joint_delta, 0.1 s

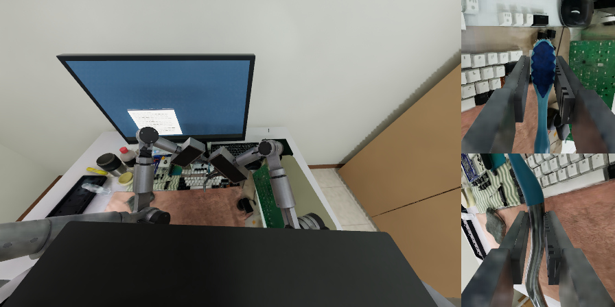R joints 134 -114 -99 -73 27 98 47, 458 99 143, 8 69 -72, -25 -69 -68, 10. L joints -114 -110 98 -106 -27 109 -34, 542 105 131, 16 -69 -71, 6 -71 71, 16. Torso joints 568. Base. Head 0 50. Camera 145 -3 666, 66 1 -75, 3 -100 1

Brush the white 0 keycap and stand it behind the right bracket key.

R487494490475493511516490 L500500500500501500500484 B500500500
